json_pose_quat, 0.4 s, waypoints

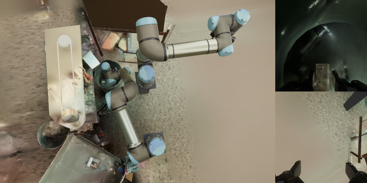R -499 -388 831, 0 0 -100, 82 -58 0, 88. L 326 -415 140, 0 7 -100, -20 98 7, 37. Camera 112 84 2060, -2 -16 -99, -99 13 0
{"right": {"position": [-0.499, -0.388, 0.831], "rotation": [0.002, -0.889, -0.459, 0.001], "gripper": 0.088}, "left": {"position": [0.326, -0.415, 0.140], "rotation": [0.003, -0.103, 0.994, 0.037], "gripper": 0.037}}

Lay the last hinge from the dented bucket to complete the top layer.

{"right": {"rotation": [0.002, -0.889, -0.457, 0.001]}, "left": {"position": [0.326, -0.416, 0.136], "rotation": [0.004, -0.103, 0.994, 0.037]}}
